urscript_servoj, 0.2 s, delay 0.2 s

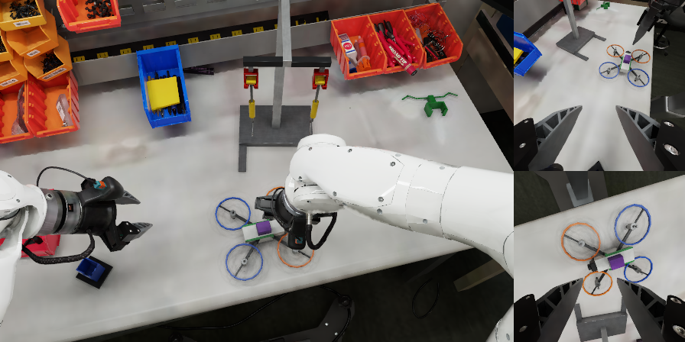R joints 68 -82 -59 -110 40 -21 40, 393 -43 111, 18 8 -98, 27 95 13, 50. L joints 0 -14 -18 -93 -35 38 -83, 432 242 166, 18 -57 -80, -95 -31 1, 51. Camera 85 87 916, 46 -10 -88, -22 -98 0
servoj([1.1802, -1.4390, -1.0328, -1.9192, 0.6919, -0.3679, 0.7002]) # right
rq_move(93) # right
servoj([0.0032, -0.2430, -0.3177, -1.6244, -0.6024, 0.6548, -1.4442]) # left
rq_move(91) # left

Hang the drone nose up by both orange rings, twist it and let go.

servoj([1.1809, -1.3436, -1.1181, -1.8878, 0.7978, -0.3789, 0.7471]) # right
rq_move(92) # right
servoj([-0.1490, -0.3898, -0.1489, -1.7576, -0.5376, 0.8231, -1.4017]) # left
rq_move(68) # left
